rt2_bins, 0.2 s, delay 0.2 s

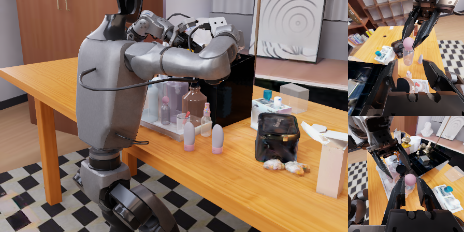R 274 -84 268, 40 82 -40, 91 -42 5, 23. L 268 -37 252, 20 -87 -45, -98 -18 -10, 50. Camera -593 -972 530, 59 73 -35, 78 -63 1

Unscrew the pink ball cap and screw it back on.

0 128 128 128 128 128 128 218 128 126 127 128 128 128 96
